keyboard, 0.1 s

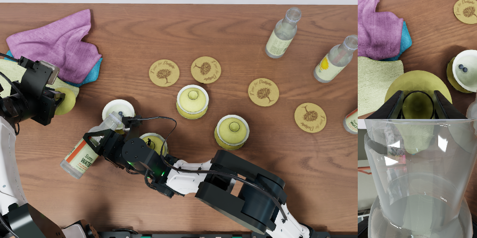R -205 826 235, -86 28 42, 26 96 -11, 61. L -283 722 321, 31 74 59, 89 -1 -46, 27. Camera 913, 2 94 34, 100 -2 0

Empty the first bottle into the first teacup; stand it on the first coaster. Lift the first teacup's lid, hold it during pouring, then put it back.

R> w2 i4 l2 x12 L> x12
